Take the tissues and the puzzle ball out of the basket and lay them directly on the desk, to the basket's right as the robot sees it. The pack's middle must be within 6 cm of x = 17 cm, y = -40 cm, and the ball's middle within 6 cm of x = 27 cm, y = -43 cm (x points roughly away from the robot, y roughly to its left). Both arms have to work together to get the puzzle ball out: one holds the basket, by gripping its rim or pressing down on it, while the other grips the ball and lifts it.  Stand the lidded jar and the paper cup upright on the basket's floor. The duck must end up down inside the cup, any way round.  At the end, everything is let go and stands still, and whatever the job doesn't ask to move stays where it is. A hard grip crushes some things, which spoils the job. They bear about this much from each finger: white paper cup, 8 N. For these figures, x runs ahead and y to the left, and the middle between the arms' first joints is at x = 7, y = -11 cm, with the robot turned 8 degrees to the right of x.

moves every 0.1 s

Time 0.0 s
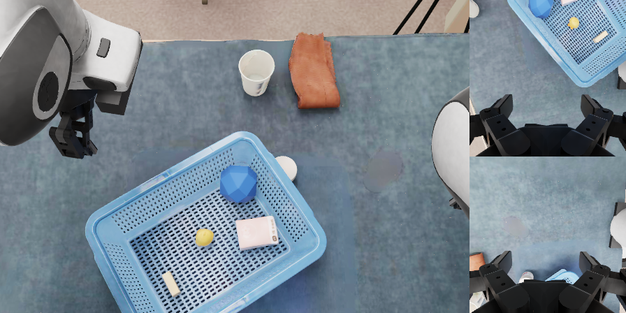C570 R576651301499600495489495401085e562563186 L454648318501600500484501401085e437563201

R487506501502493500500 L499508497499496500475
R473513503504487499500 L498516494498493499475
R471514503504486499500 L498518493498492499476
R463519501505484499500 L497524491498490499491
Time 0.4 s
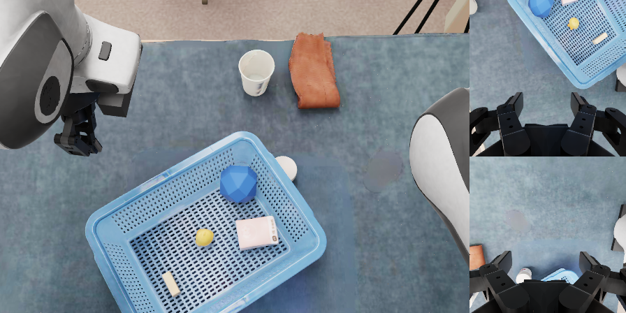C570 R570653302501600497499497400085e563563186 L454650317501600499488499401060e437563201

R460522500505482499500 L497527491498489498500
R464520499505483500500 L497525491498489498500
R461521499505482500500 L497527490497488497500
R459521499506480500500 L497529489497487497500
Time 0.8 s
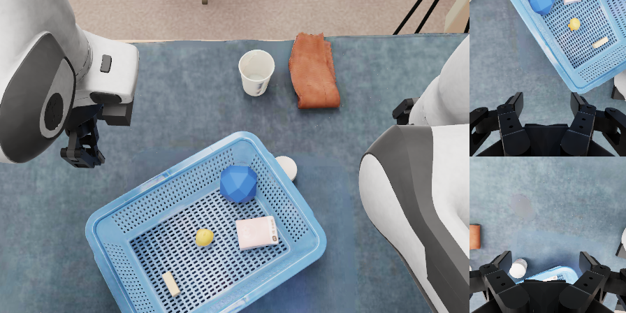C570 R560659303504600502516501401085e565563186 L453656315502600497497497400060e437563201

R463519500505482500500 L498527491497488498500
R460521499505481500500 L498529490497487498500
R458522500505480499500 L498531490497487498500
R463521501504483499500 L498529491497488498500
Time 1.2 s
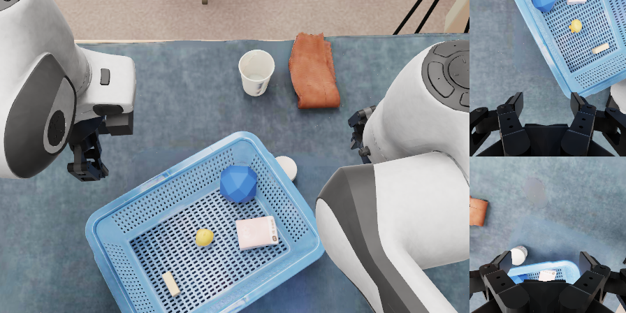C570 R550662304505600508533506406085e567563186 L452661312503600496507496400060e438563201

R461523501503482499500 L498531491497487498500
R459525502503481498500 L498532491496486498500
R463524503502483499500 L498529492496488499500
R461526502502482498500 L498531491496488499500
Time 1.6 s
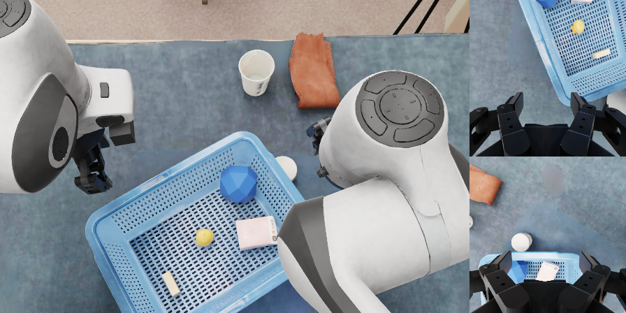C570 R538668304506599515551510415085e568561190 L451669309505600494519493402060e439562202

R459527503502480497500 L499532491495487499500
R464524503502482496500 L499530492496488499500
R462525503502481495500 L499532492495487499500
R462526504503480494500 L499533492495486499500
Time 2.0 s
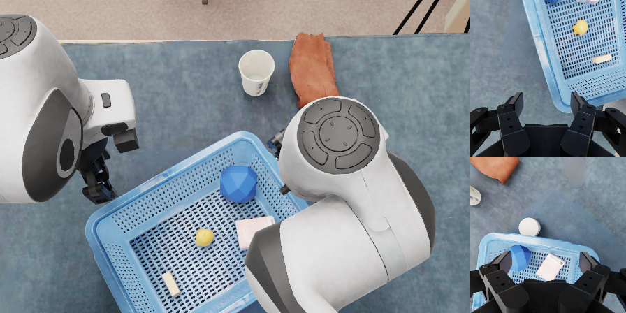C570 R526673305506598519566510425085e566559197 L451676307506599492529491405060e440561205

R466523505502482494500 L500530493496488499500
R463524506502481494500 L500532493495487499500
R460525507502480493500 L500533492495487499500
R464523507502482494500 L500530493495488499500
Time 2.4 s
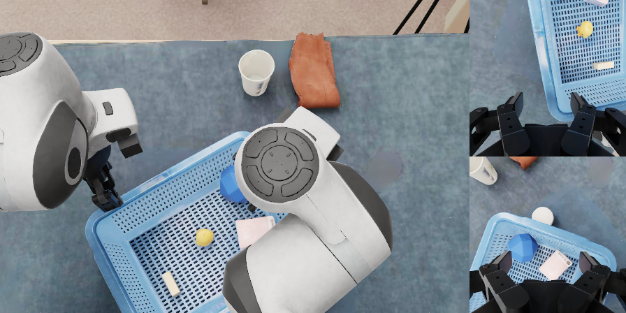C570 R516679305508597524580508440085e562557205 L451683305508599490539488409060e441559210

R463526507502483494500 L500531493495488500500
R467527508502485494500 L500530493495488500500
R470527508501486495500 L501529494496488500500
R476522507500490497500 L501525495496490500500
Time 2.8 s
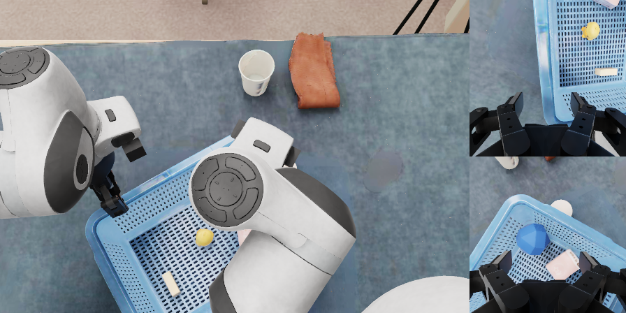C570 R508684306510595529588505453085e557556213 L451689304509599488546485413060e442557216

R481521507500491497500 L500524495497493500500
R486520507500492497500 L500522495497495499500
R488519506501493498500 L500521495498496499500
R490518504500494499500 L501520495498497499500
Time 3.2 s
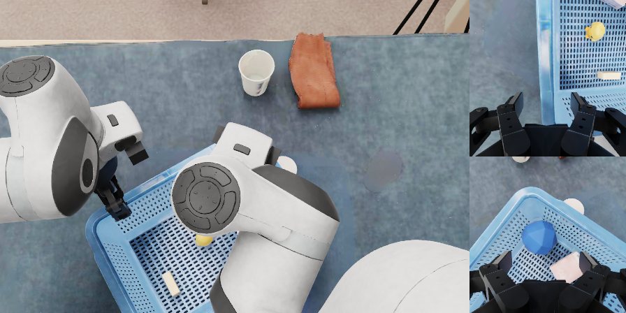C570 R503689307511594531592501462085e554556221 L451694303509599487550484415060e442556222

R490517503500495499500 L501518495498497500500
R491515503500495499500 L501517495
R491514503500496499500 L502517495
R491514503500496499500 L502517495
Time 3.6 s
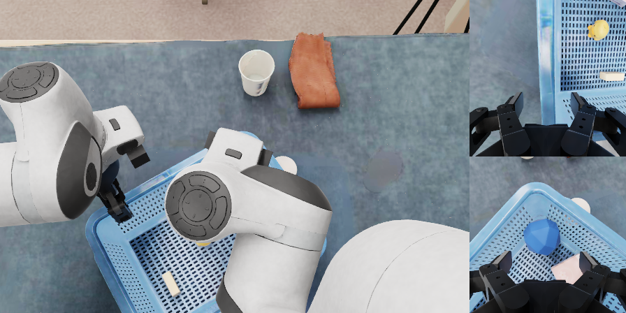C570 R502692307512594533594499466085e553556226 L451697303509599487551484415060e442555225

R492513503499497500500 L502515495
R493511502 L502513496
R495508502 L502510496
R496506502 L502509497
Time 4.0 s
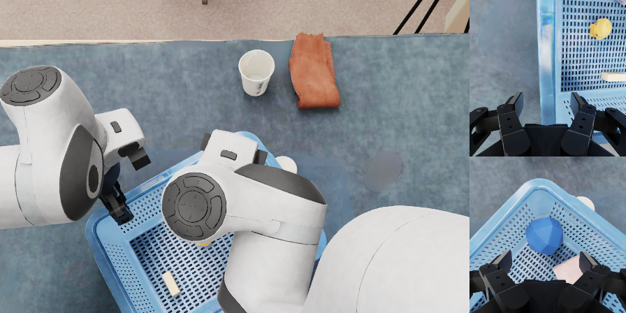C570 R501693307512594532595499468085e553556229 L451698303509599487551484416060e443555227

R497505502 L502508497
R497505502 L502508497
R497505502 L502508497
R497505502 L502508497
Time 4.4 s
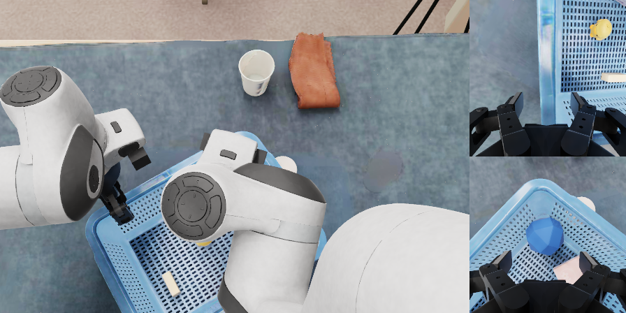C570 R500694307512594532595499468085e553556229 L451699303509599487552484416060e443555227

R497505501 L502507497
R498504501 L501505497
R498504501 L501503498
R498504501 L500500500
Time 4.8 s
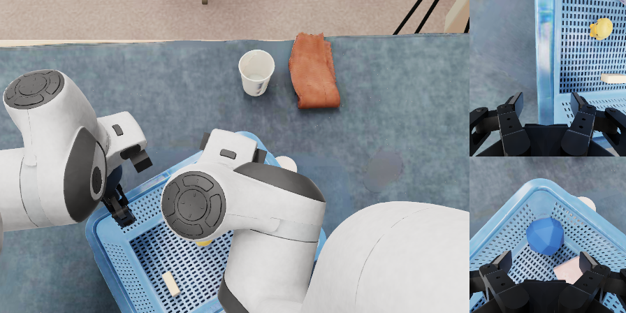C570 R500694307512594532595499468085e553557230 L452700302510598485552483416060e443554230

R498504501
R498504501
R498504501
R498504500
R498504500
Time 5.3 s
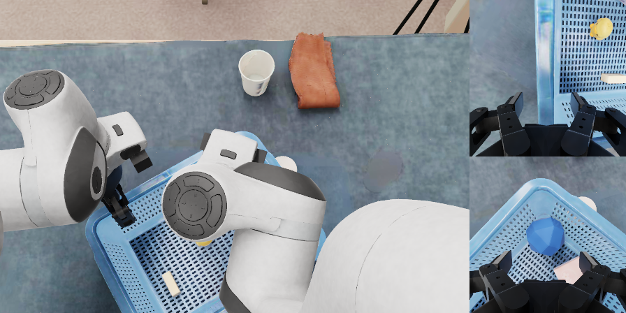C570 R500694307512594532595499468085e553557230 L452700302510598485552483417060e443554230

R498503500
R498501501
hold
hold
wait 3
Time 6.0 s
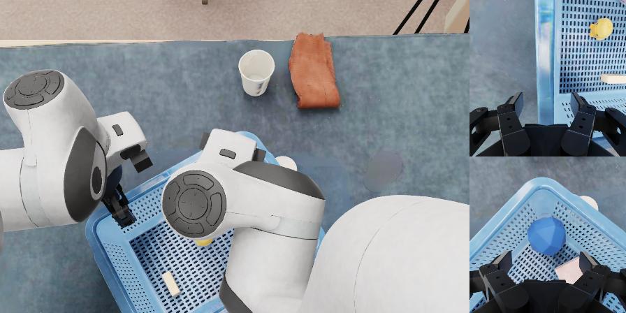C570 R500695308511594532595499468085e553557231 L452700302510598485552483417060e443554230

R503511503500495500500 L500499500500500500460
R506520507500491500500 L500499500500500500460
R506531507499492500500 L500499500500500500460
R505536506498495501500 L500499500500500500460
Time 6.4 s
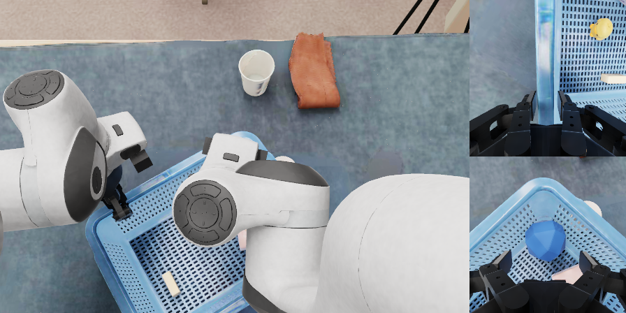C570 R501698309510593535597499475085e553557235 L452700302510598485552483417027e443554230

R501529505497498501500 L500499500500500500473
R499526506497499501500 L500499500500500500481
R498521507 L500499500500500500481
R499518507 L500499500500500500481
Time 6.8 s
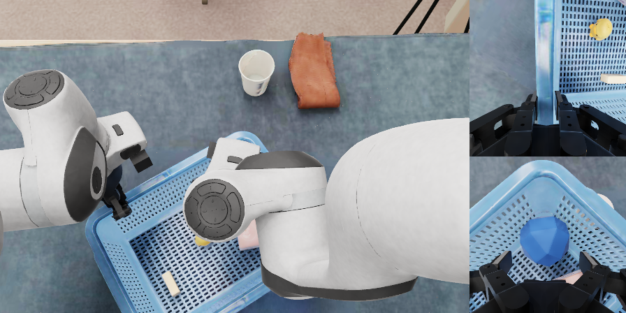C570 R502707310508594533597500478085e554561249 L452700302510598485552483417019e443554230

R501516506
R501513507
R502510508
R502508509
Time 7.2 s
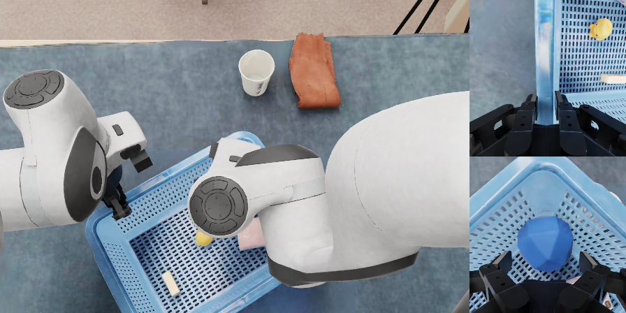C570 R502711311507594532597501478085e555563255 L452700302510598485552483417019e443554230

R503507510
R503506510
R503505508
R502503506
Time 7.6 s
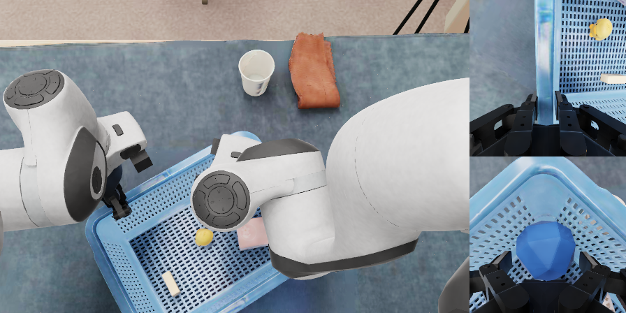C570 R502713313506595532597501478085e555564257 L452700302510598485552483417019e443554230

R502502504
R502501503
R503500503502501498500
R503500503502501497500
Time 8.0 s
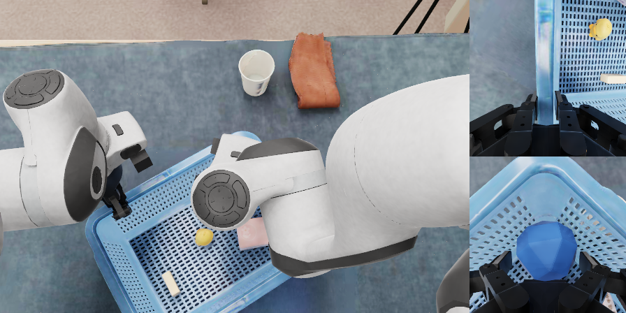C570 R502713314506595532597501477085e555565258 L452700302510598485552483417019e443554229

R503500503502500497500
R503499503501500497500
R502499503
R502499503
R502500502
R503500502
R503500502
R503500502
R503500502
R503500502
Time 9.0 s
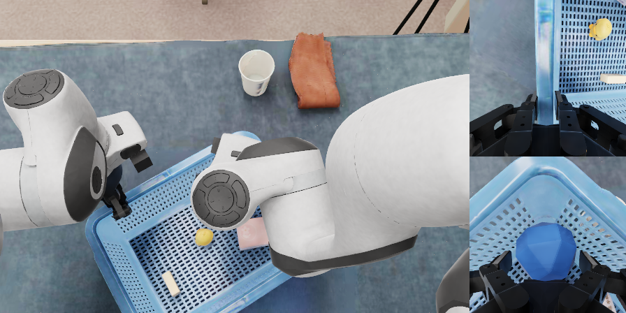C570 R502713314507594532597501477085e555565258 L452700302510598485552483417019e443554229

R502500501
hold
hold
hold
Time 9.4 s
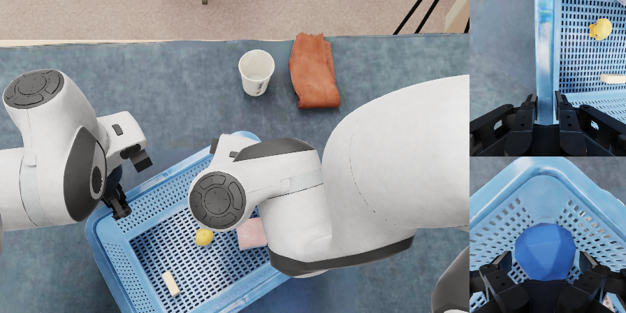C570 R502713314508594533597499478085e554565258 L452700302510598485552482417019e443554229

hold
hold
R501499500500501500460
R501498500500501500460
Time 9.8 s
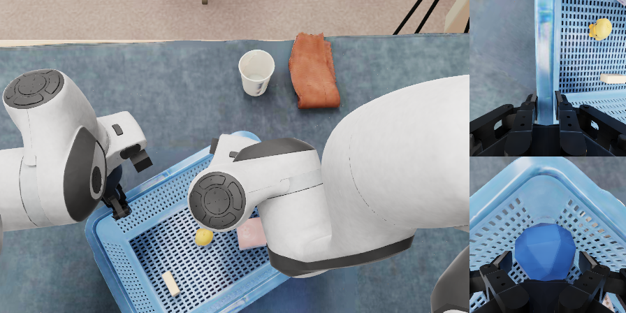C570 R503713314508594533597499477077e554565258 L452700302510598485552482417019e443554229

R501498500500501500460
R500498500500500500460
R500499499500500500460
R500499499500500500460
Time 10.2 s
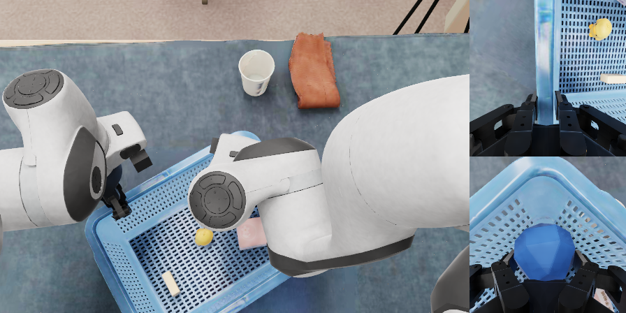C570 R503713314508594533597499477068e554565258 L452700302510598485552482417019e443554229

R499483494500501500460
R498468488500502500490
R499454483499509502490
R504442478500515503490
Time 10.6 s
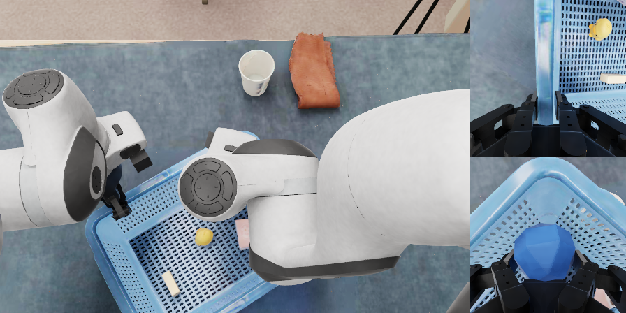C570 R500708312508596527596500470068e554562252 L452700302510598485552482417019e443554229

R515438476500520503490
R526439475501523503490
R538445475501525502490e507486391
R544449474502526501490
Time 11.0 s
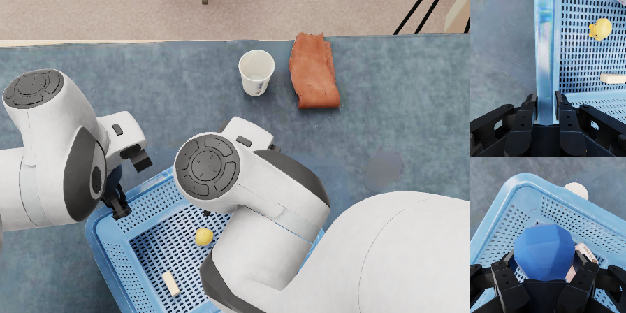C570 R502695307509597520587502451068e553557231 L452700302510598485552482417019e443554229

R549459477502525501490
R552467479501525501490
R542479485501518501490
R544486487501518501490
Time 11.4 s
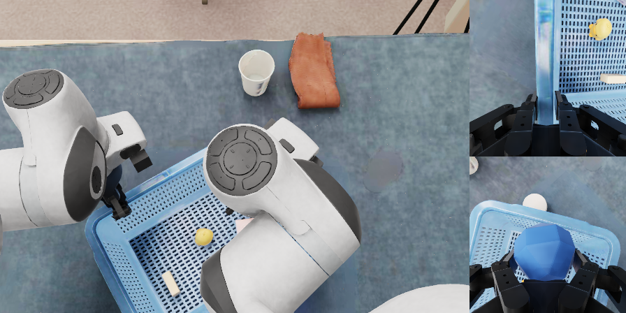C570 R514684301514598516572501431068e557556210 L452700302510598485552482417019e443554229

R545491487500520502490
R538494488500517501490
R542494489501520501490
R545495489501522500490
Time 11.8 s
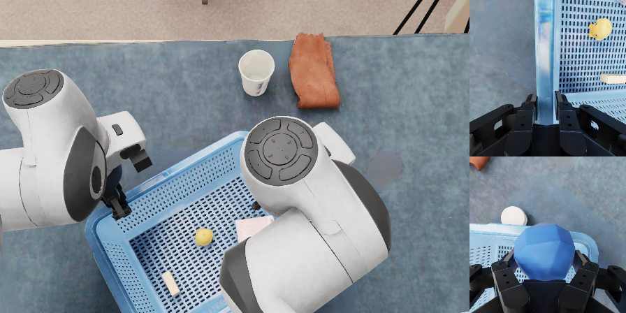C570 R525683298515598510558500418068e560557203 L452700302510598485552482417019e443554229

R539495491501519500490
R545495491501520499490
R548495491501523499490
R541496492502520499490
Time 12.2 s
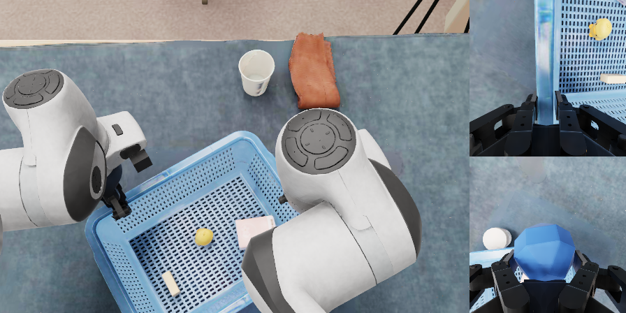C570 R536683296517599504541497409068e561558199 L452700302510598485552482417019e443554229

R544496491502521499490
R547497490502523499490
R540497491502519498490
R544497490502521498490
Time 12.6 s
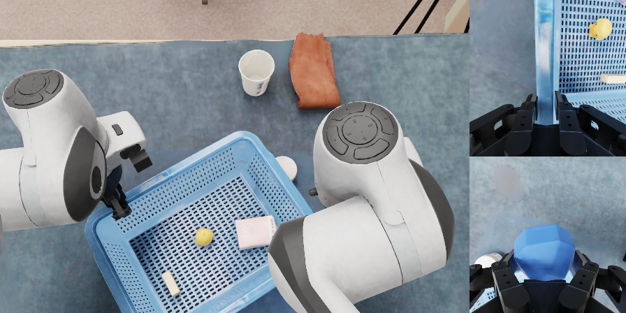C570 R545683294518598500525496403068e560559196 L452700302510598485552482417019e443554229

R547497489502523497490
R540497491502519497490
R545497491502520497490
R548498490502522496490
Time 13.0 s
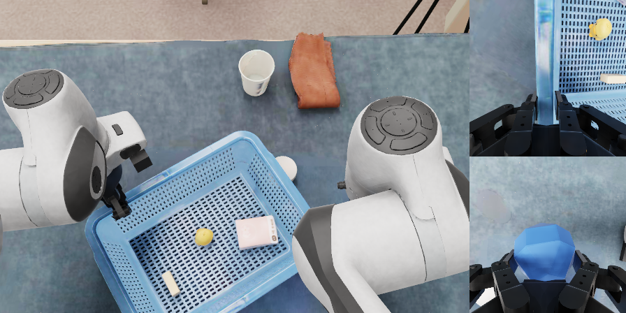C570 R556683292518598495504494400068e558560193 L452700302510598485552482417019e443554229

R542498491502519496490
R546501490501520494490
R549505489501522493490
R543504490501518492490
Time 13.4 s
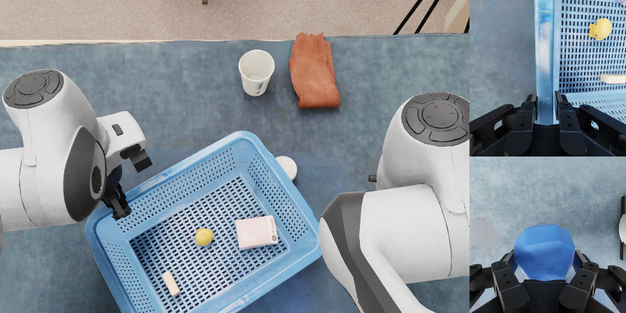C570 R565683290518598491486493401068e555561193 L452700302510598485552482417019e443554229

R545511490501519492490
R546517490501521491490
R538517492501517492490
R535527494500518492490
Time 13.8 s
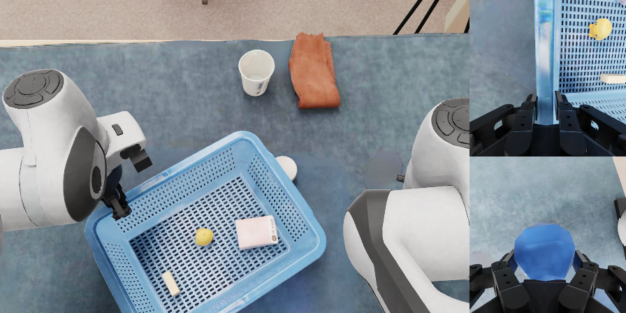C570 R577687287520597486465494407068e552560198 L452700302510598485552482417019e443554229

R533535495500520491490
R526531497500516492490
R522538497499518492490
R518540498500518493490
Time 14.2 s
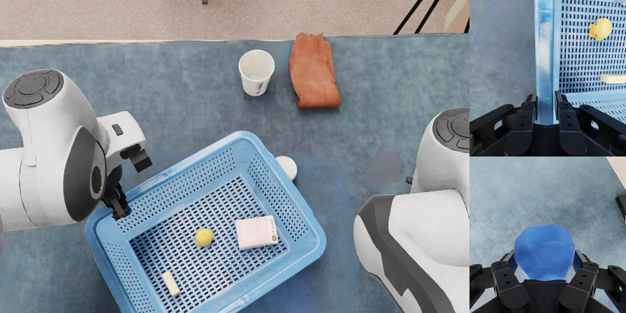C570 R583695285524595481448496415068e552557210 L452700302510598485552482417019e443554229

R515535501500516493490
R510534502500511496490
R507531505500506498490
R505528505501503499490
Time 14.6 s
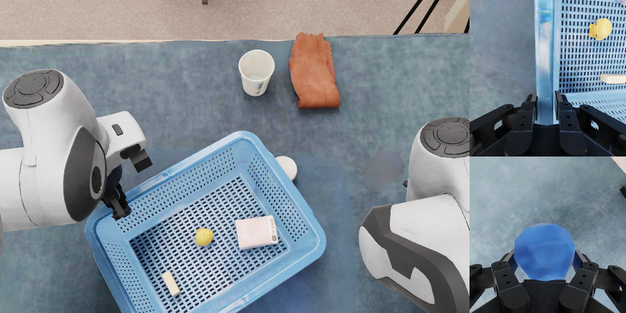C570 R586703284526594477439498421068e555556223 L452700302510598485552482417019e443554229

R503524505
R502521504501502499490
R502517504
R502514504
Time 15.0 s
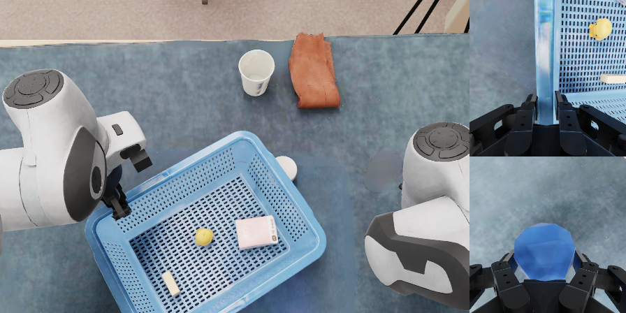C570 R586710284526594476437498422068e561556232 L452700302510598485552482417019e443554229

R502513504
R502513504
R502513504
R501510504
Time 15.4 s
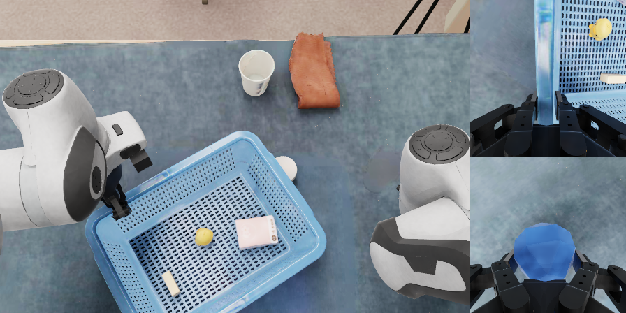C570 R587713285526593476437498423068e565557236 L452700302510598485552482417019e443554229

R500508503
R500505504
R501503503
R502502503
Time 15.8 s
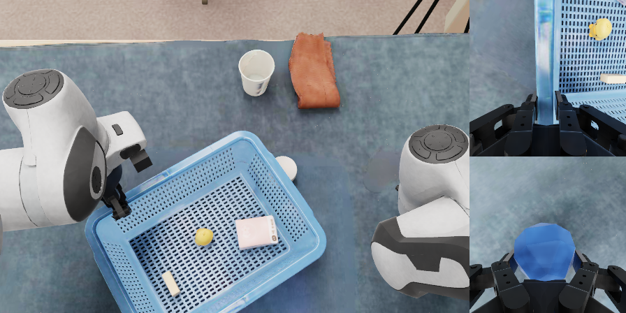C570 R586714285526594475436497423068e566557238 L452700302510598485552482417019e443554229

R502502503
R502502503
R502502503
R502502503
R502502503
R501503501
R500502500
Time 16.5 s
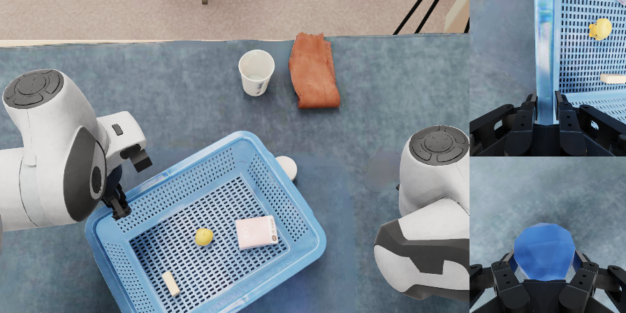C570 R587714286526594477437499423067e567557238 L452700302510598485552482417019e443554229

R499502499
hold
hold
hold
R499500499501501500518 L500500500500500500536
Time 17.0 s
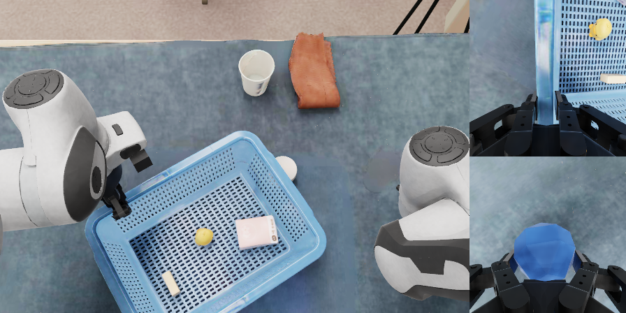C570 R587714286526594477437499423067e567557239 L452700302510598485552483417019e443554229

R499499499500501500518 L500500500500500500536
R499484500500500500518 L500497501500500500536
R498469501500500500513 L500495499499500499526
R499468501 L500496497499500499513
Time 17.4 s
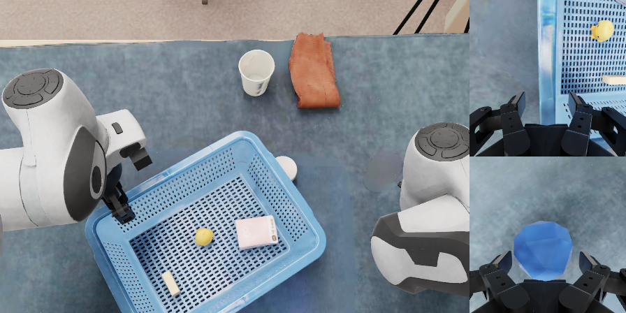C570 R586713286523594477435497424085e566557238 L452700303510599487552484416054e443554229

R496459506502498498500 L500493497
R491455510503498499500 L499491497
R485452513 L499488497
R487460510 L499488496
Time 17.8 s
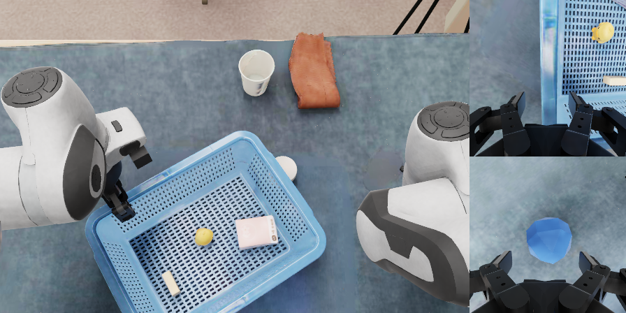C570 R584702291525595479436499423085e556556226 L452699304510599488552485416055e443555228

R481467516502499502500 L499486495
R475474521502500504500 L499485494
R469477526502500506500 L499484494
R472482521501500506500 L498486494
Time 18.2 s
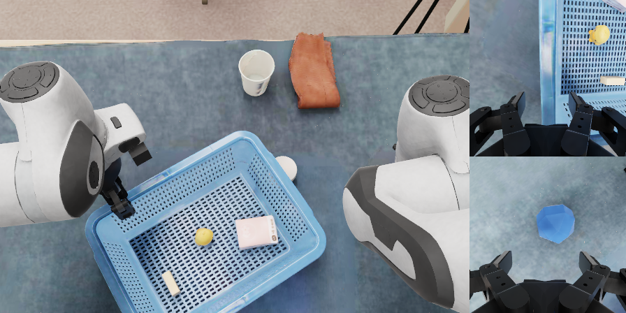C570 R579695298525595483436502423085e553556221 L452696304510599488552485416055e443555225

R469487524500499506500 L498484494
R465493526500499506500 L499483494497500501500
R460496530500500507500 L499480494497500502500
R463499524499501507500 L499482494497499502500
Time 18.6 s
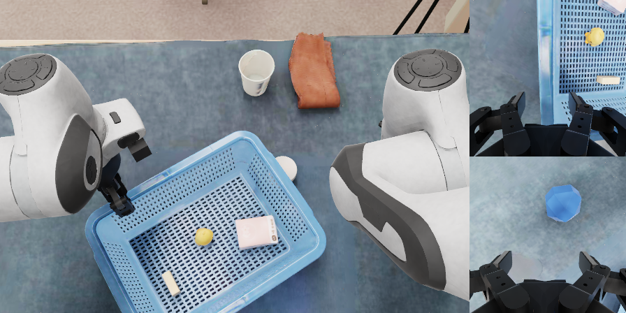C570 R573691307523596486438504422085e554556224 L453693305511599488551484416055e443556221

R461501526499501507500 L502481493498499502500
R460501527499502507500 L505481492498499503500
R458501531499501507500 L507479491498499503500
R464501525499501506500 L506482491498500503500
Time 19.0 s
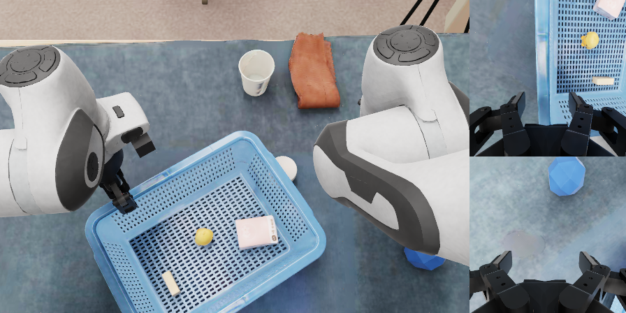C570 R564692316519597488438503422085e557556231 L455689305509599488552485416055e443557217

R464501527499501506500 L510483490498500503500
R464501528499501505500 L513484488498500503500e504508475
R462500532499500504500 L516484487498499504500e504508475
R468500526499499503500 L514486488498499503500
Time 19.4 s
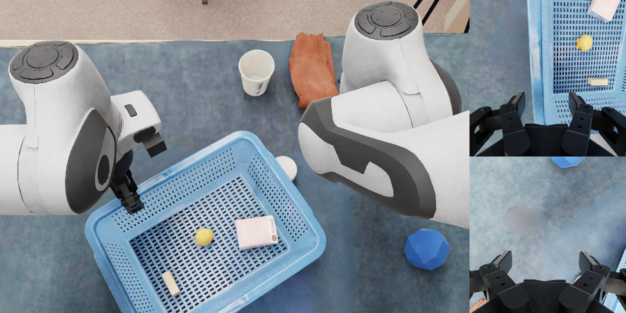C570 R557692324515598490437502423085e560557238 L458686304506599489551487415055e444558213

R468500527498499503500 L517488487498498502500
R468500528499499503500 L520489486498498501500
R465500532499499503500 L524490484498498501500
R470500526 L521492485498498500500
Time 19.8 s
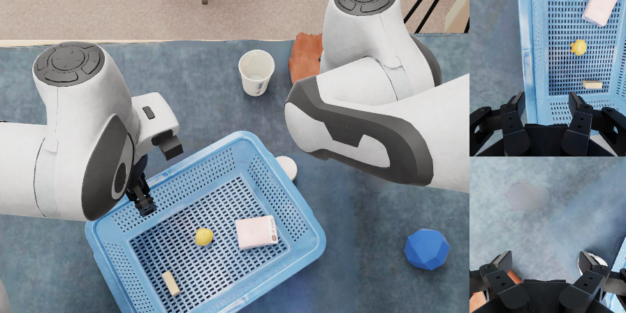C570 R548692335512599492437501423085e564559247 L463683302503599490551490415055e444559209

R468501527499499502500 L522493485498498500500
R467501529499499502500 L523494485497498501500
R464500532499499503500 L526495483497498501500
R470500526 L522495485497498501500
